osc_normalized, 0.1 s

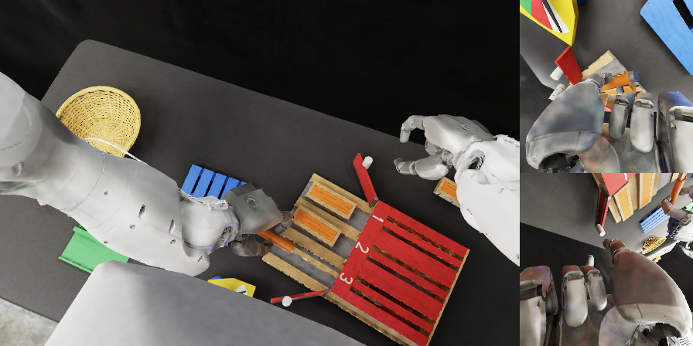R 576 -147 143, 0 35 -94, -100 0 -1, 36, tips -46 -74 196, -43 -119 194, -21 -78 98, -2 -81 93, 17 -87 81. L 370 23 53, -7 -26 -96, 98 -19 -2, 16, tips -41 87 192, -41 111 191, -19 78 100, 0 81 94, 19 84 83. Camera 197 -11 842, 34 12 -93, 34 -94 0

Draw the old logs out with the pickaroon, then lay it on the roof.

[0.000, 0.000, 0.000, 0.000, 0.000, 0.000, 0.20, 0.000, 0.000, 0.000, 0.000, 0.000, 0.000, 0.000, 0.000, 0.000, 0.000, 0.000, 0.000, 0.000, 0.000, 0.000, -0.005, -0.020, -0.003, 0.003, 0.003, 0.005, 1.00, 0.000, 0.000, 0.000, 0.000, 0.000, 0.000, 0.000, 0.000, 0.000, 0.000, 0.000, 0.000, 0.000, 0.000, 0.000]
